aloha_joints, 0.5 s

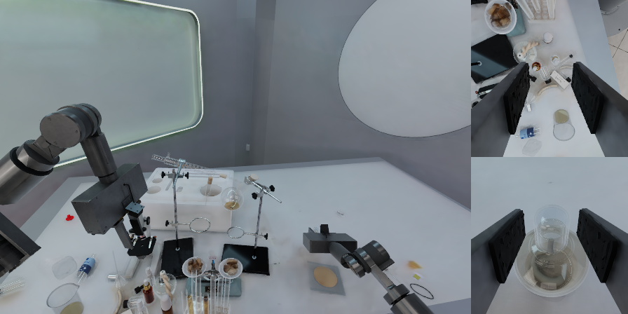R joints 140 -71 -128 -65 10 42 34, 778 -328 83, 90 1 -44, 2 -100 1, 42. L joints -155 -74 139 -107 -76 120 23, 469 273 338, -2 -14 -99, -98 18 -1, 35. Torso joints 245. Base. Camera 49 4 779, 90 2 -44, 3 -100 1
[-2.702, -1.285, 2.419, -1.867, -1.323, 2.093, 0.404, 0.37, 2.445, -1.235, -2.241, -1.134, 0.171, 0.738, 0.592, 0.45, 0.245, 0.000, 0.000, 0.000]

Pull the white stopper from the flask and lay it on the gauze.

[-2.702, -1.285, 2.419, -1.867, -1.323, 2.093, 0.404, 0.36, 2.446, -1.233, -2.235, -1.166, 0.176, 0.766, 0.590, 0.55, 0.245, 0.000, 0.000, 0.000]
